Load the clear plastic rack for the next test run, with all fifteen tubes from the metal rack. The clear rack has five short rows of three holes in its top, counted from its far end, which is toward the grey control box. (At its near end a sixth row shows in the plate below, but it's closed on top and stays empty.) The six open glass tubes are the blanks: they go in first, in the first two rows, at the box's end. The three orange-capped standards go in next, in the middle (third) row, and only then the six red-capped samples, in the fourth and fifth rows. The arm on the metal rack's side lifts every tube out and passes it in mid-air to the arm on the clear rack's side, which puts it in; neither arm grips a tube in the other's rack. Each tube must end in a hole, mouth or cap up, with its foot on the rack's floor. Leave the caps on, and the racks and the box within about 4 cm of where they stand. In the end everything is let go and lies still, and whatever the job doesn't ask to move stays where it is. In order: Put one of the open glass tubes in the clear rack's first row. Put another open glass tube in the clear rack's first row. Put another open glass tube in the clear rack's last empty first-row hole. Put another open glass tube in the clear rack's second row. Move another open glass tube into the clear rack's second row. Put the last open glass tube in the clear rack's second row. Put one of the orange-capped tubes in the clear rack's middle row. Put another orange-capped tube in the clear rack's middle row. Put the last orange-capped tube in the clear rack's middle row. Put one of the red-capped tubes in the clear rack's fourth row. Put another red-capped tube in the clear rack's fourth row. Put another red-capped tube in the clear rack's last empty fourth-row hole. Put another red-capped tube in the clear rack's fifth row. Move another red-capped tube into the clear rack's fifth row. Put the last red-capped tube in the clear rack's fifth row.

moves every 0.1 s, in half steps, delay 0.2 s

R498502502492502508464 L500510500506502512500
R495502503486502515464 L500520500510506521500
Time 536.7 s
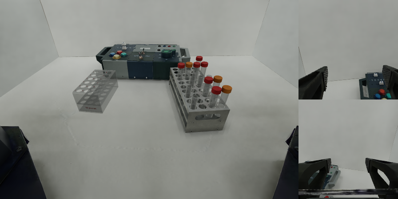C537 R569481357489516598401500488061 L434477360507506600600505493067

R493500505481502518476 L498528500508508527500
R491492504481502520494 L494528501506506526500
R493488505489500512500 L490530500499508522500
R489490504489500514500 L495542495493512523500
R487492505486502515500 L504558493487516530500
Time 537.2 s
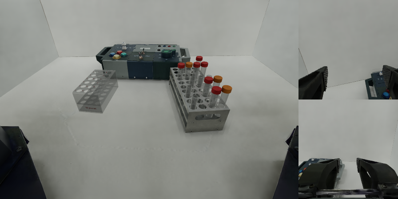C537 R569484357488528595401485492031 L434481359510502599598519489067

R483496504481502518500 L509580490480520532500
R481498504480502516500 L511590488475520527500
R487494505488500509500 L504564491482512514500
R485494505486500509500 L504564491481512510500
R483496504483502512500 L506570491478516507500
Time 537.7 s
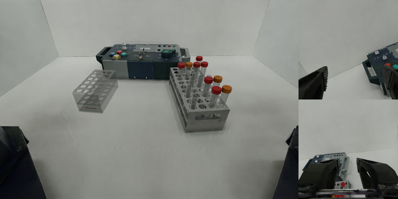C537 R566487357486541590404472498031 L436495356522516596590536474067

R485496505488500509500 L502558492481510504500
R483498504486500509500 L502562490477512501500
R480500506481502512500 L507572487473516500500
R481498504486500509500 L502558490478512497500
R478500505482500508500 L502558492477514495500
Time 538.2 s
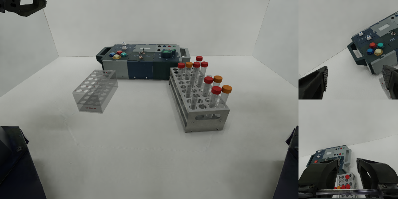C537 R563491357484554583407464505031 L438510354532533589583535457067

R474506506477502509500 L506564493473518492500
R478500505484502507500 L501546496479512493500
R478504505485502505500 L501540496482514490500
R478504505482502506500 L500536498482516488500
R478502505485502505500 L496530501484514488500
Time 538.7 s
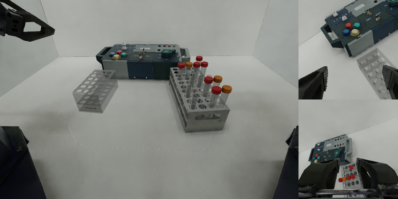C537 R560495357482565574409460513031 L441521351544545578578524443067

R478502505483502504500 L498522502489514487500
R476500505483502504500 L500518502491514486500
R478500505485502503500 L498516502491514484500
R485496505491502502500 L495508503494508488500
R487494505493500503500 L495500505498506491500
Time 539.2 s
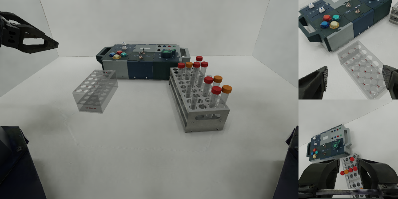C537 R556500357482576563412460524031 L442529349558548565571508430067

R486494507493502503500 L497498505502508492500
R486494507491502502500 L497500503502510490500
R486496507489502502500 L497498503501510488500
R487494505491502502500 L497496505500508490500
R489490504 L494496507501504494500
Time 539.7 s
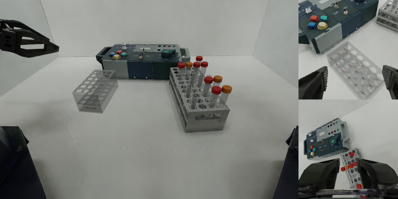C537 R554503358483582555413461530031 L443531348567545559565501424067

R490484506 L492494506
R492480506 L492494506
R494480507 L492492506
R495482505 L492494506
R495484505 L494494507
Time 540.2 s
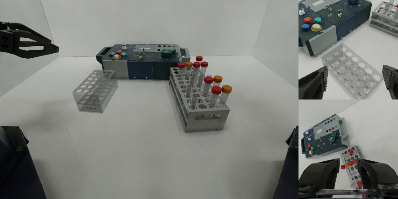C537 R553504357483583552414462532031 L444531348570543556563498423067

R497486503 L495494505
R497490503 L498496502
R500492502
R500494500
hold
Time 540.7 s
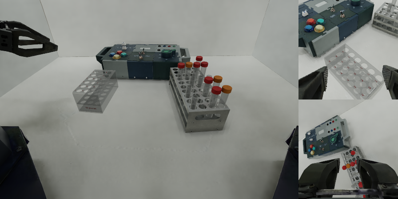C537 R552502358482583554413461531031 L443530349570543558564499423067

hold
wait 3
R493506503496502501500 L513500497500504500500
R486514507492502500500 L527498492502508500500
R473530512482504500500 L555498486500514500500
R463542516475506500500 L578500481498516500500
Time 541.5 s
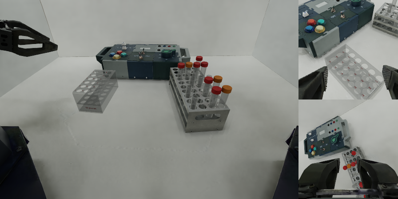C537 R551502358482583553414461532031 L444529349570542557563500423067

R463542516477506501500 L581504479498516500500
R459548517476506499500 L583506478496514499500
R454552522474506498500 L583506478497510497500
R451558526472506496500 L590506475497508497500
R467540517482506498500 L560508479496504499500
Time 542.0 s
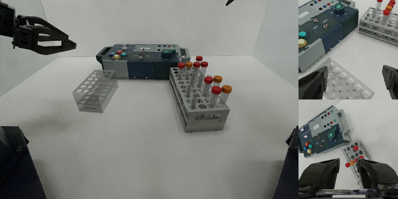C537 R543511363484591539416467542031 L459528346575542550555502416067

R470546516482506496500 L560508479494504499500
R467556519479510495500 L566508480494504499500
R460566522475510494500 L583506476494508499500
R465572519473514492500 L585510478494506499500
R472574514475516492500 L577510487
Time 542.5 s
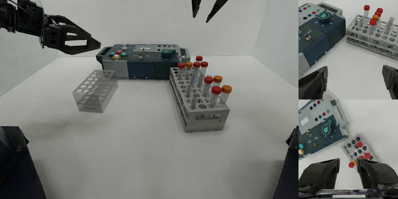C537 R535522367489596524418477552031 L475527343578541547551501414067

R479568510477514491500 L567510493
R488546506485508493500 L546510494
R494538501487510495500 L537504500
R498534500487512495500 L533504501
R498536498487514493500 L533504499498504502500
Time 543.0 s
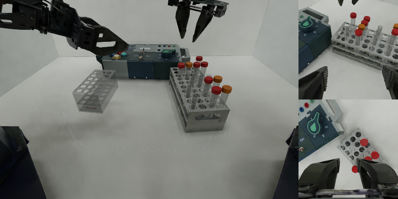C537 R530535370496599510423491563031 L488528342578541546552499414067

R498528498489512495500 L530504497
R498522498493508496500 L523502497
R498518498495506497500 L519502496
R501516496495506497500 L519502498
R501516496493506496500 L519504498502506502500
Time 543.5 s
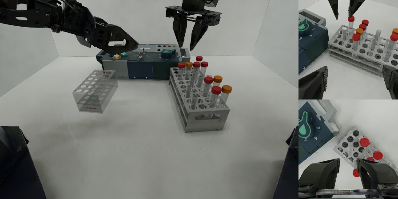C537 R530541370500600504427497569031 L493528342579542546551498414067

R501514496495506497500 L521504497500508502500
R503514497495506497500 L519504496500506502500
R501508496 L513502495
R503504497 L508502494
R501500496 L505502495
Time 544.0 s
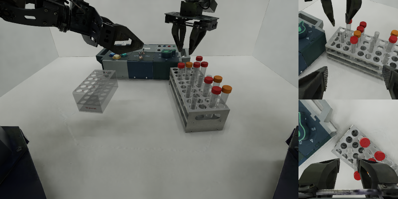C537 R529544370501600500429501571031 L495528342579542544549498413067

R501500496 L507502495
R503500497 L507502495
R503500497 L505502497
R501500496
hold
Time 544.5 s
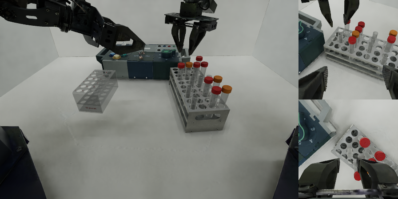C537 R529544370501600500430501571031 L496528342580542543549498413067

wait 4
R503510495498498500500
R509520490497500497500
R510534490
R512548492
R512552494
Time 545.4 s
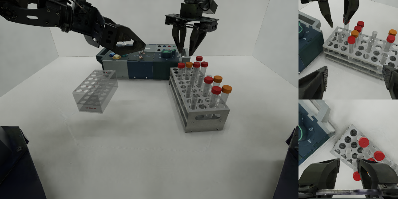C537 R530546369502600499430502571031 L496528342580543543548498412067

R511550496
R511542496
R511536496
R511524496496500499476
R511516498496502499476
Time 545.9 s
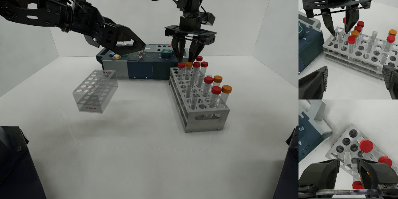C537 R530554369502600499430502571026 L496528342580542543548498412067

R509512498496502499488
R509510498498500500494
R509510498498500500494
R509510498498502500494
R504490501500500500490 L495500495500498500500
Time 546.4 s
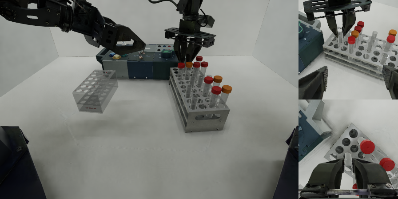C537 R530554369502600499430502571014 L496528342580542543548498412067

R497468505503500503490 L492498492502494500500
R499440506 L485498493500492500500
R500414508 L481504492498490500500
R498400510 L477506495498490500500
R497396512503502503490 L472508496498490502500
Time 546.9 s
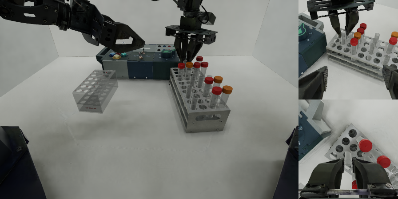C537 R531547368502600498430503571014 L494527342578541547552499415067

R500412510 L474508498498490502500
R494412507 L472510498498490502465
R491406504505500503490 L470508497498492502465
R487398503505500503490 L468508497498492502477
R487420501505500503490 L474510498496492501495
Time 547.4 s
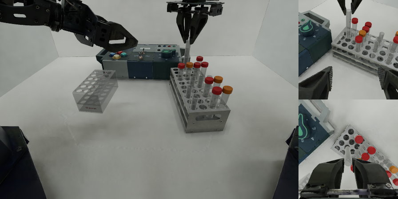C537 R531532369503600498430503572014 L491527342576541551555500417038

R464440488 L472510496496492501500
R442454476 L469510493496492501500
R427456471504500501490 L467510492496492501500
R421468468 L469510493496492501500
R423482468 L471510491496494501500
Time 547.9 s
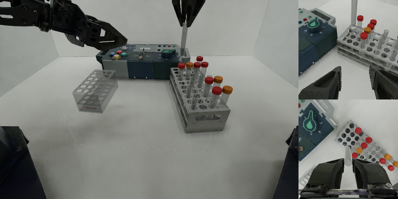C537 R521521364503600498431503573014 L486526341574541554559500419033

R421496468502502500490 L472512489496494501500
R441500478 L477512493496494501500
R439498478 L486510499496494501500
R436496475502502500490 L491510504496494501500
R430496474 L490510508496494501500
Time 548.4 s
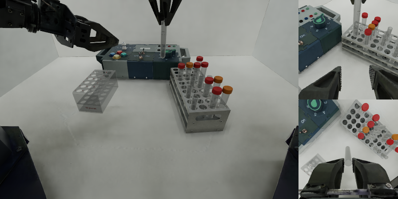C537 R508520357503600499433503574014 L482526341572541556561500421033

R443498479 L492508506496494499500
R453496483502502502490 L496508507
R460496489 L498508508
R461494489 L501506506
R466496488500502500490 L503504507
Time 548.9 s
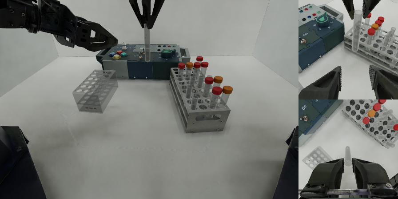C537 R498521353503600499434503575014 L482527342571542557563499423033

R471494491 L505504505
R477496495 L503506503
R477494495 L503502503
R477494495502502502490 L503502503
R477494495 L503502505
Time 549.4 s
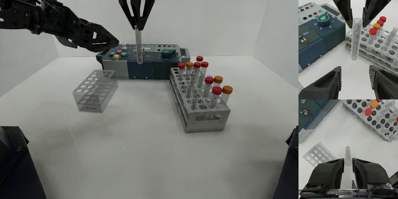C537 R493521351504600498435504576014 L482527343570542557564499423033

R481494496 L501502504
R484494496 L502504502
R490492500
R492494500
R492494500
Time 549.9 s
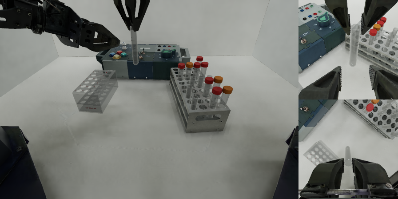C537 R491521350503600498436503576014 L483528343570542557564499423033

R492494500
R494496501
R496496501
hold
hold
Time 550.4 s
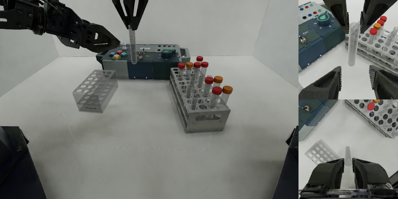C537 R490521350502600499435502576014 L483528343570542557564498423033

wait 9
L505498505
L510498510500500502500
L525500518
L537500525502502502500
L542500532
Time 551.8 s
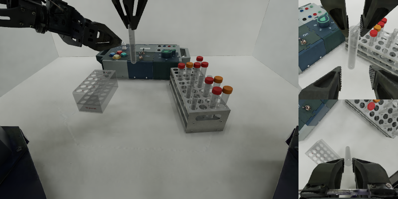C537 R490520350502600499435502576014 L485528345570542557564499423033

L539500536500498502500
L528500529
L519500523
L509500512500498500474
L503500505500498500474
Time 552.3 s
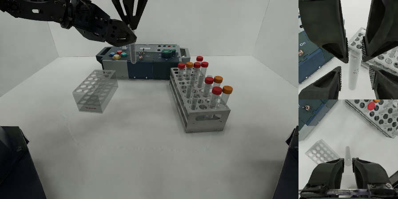C537 R490520350502600499435502576014 L493528351570543557563500423028

L502500500500500500486
L500498500500500500494
L500498502500500500494
L500498502500500498494
R500500498500502500514
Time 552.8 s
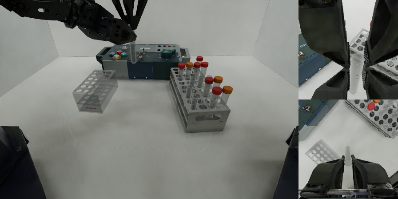C537 R490520350502600499435502576014 L493528352570543558564500423014

R500502498500502500512
R500500498500502500509
hold
hold
hold
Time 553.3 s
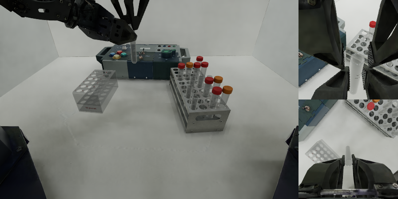C537 R490520350502600499436503577025 L493528352570542557563500422014

R508486508502500502500 L484500500500496500490
R519474515 L469502499500492500490
R547478517502508502500 L458510505498494502490
R574486519502516502500 L450522513
R576492519500516500500 L451526517495496503490
R588506512499516496504 L441526536493490503490
R583516496500514498500 L458518531496500501490
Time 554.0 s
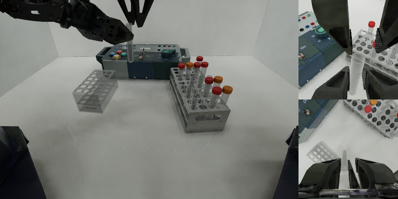C537 R499519352502600498441502581026 L486529355569543559565500424014

R585520487502514500500 L465510537
R565514494502510500500 L472504531502502500490
R569518495500512500500 L472504531502504500490
R576522491500512498500 L470508534502506500490
R585524487500514498500 L460510542500504498490
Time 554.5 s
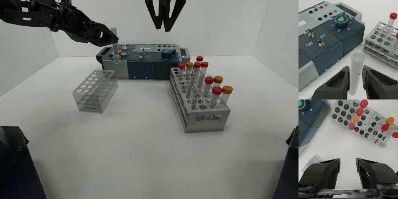C537 R513523349502600499447502585029 L479532361570544557563499423014

R567518493500510500500 L468508532
R561530492500510500500 L472508531500504500490
R563546486498510500500 L474512533500506500490
R565552486498510500500 L469512536500506500490
R549536491498508498500 L476508525
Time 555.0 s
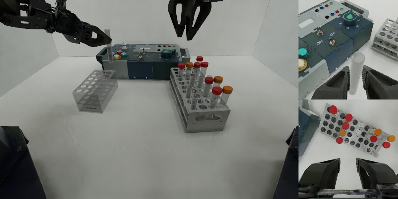C537 R524528346501600499453502588029 L473534368572544554561499421014

R532536495498508498500 L488510516
R519540496498506498500 L494514509
R519544496498508498500 L494514509
R519544496497508497500 L492510508
R519540498497508497500 L492508508
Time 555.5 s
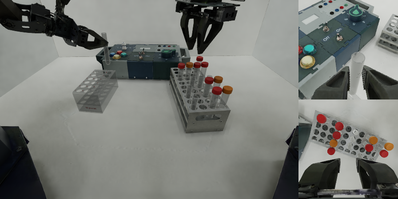C537 R530535345501600500457501590029 L470538372573544553560498420014

R516536500495506497500 L494506507
R515528497495504497500 L497504505
R513528497497508497500 L497504505
R511530498497510497500 L497506503
R510530500497512497500 L497508503
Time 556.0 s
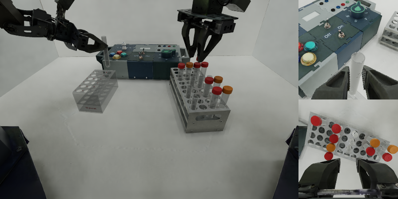C537 R531539345501600499460501592029 L469540372573544553560497420014

R513530499497510497500 L498506502
R513522499497508497500
R513518499497504497500
R513516497495504495500
R511514496495502497500
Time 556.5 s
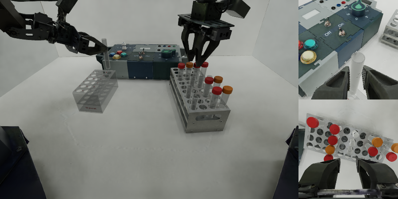C537 R530542346500600500465500594029 L469541373573544553560498420014

R513512497
R511512496
R511510498
R507508497
R502504498
